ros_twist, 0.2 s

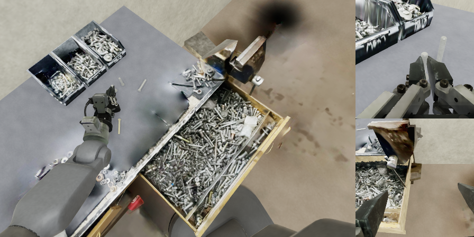R 303 -570 227, 72 40 -57, 49 -87 -1, 88. L 712 142 40, 84 -45 -30, -47 -88 0, 7. Camera 271 92 713, 29 -16 -94, -48 -88 0

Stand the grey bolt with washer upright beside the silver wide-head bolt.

right_twist: {linear: {x: 0.000, y: 0.000, z: 0.000}, angular: {x: 0.00, y: 0.00, z: 0.00}}
right_gripper: {position: 0.088}
left_twist: {linear: {x: 0.002, y: 0.000, z: 0.003}, angular: {x: 0.00, y: 0.00, z: 0.00}}
left_gripper: {position: 0.022}
